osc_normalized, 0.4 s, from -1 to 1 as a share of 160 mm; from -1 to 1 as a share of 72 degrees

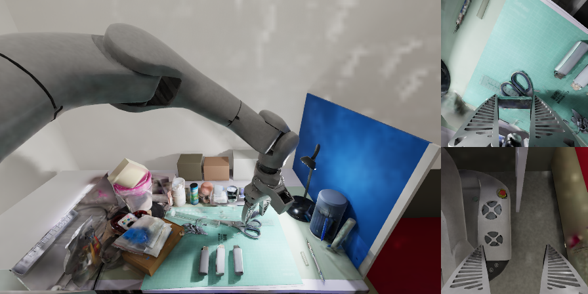R -100 -300 -186, 34 0 -94, 0 -100 0, 119. L 220 -84 63, 17 9 -98, -51 86 -1, 68. Base. Camera -239 24 574, 89 1 -45, 0 -100 -2

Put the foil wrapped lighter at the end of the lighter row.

[0.000, 0.000, 0.000, 0.000, 0.000, 0.000, -0.98, -0.474, -0.002, 0.010, -0.010, 0.001, 0.505, 0.05, 0.000, 0.000, 0.000]
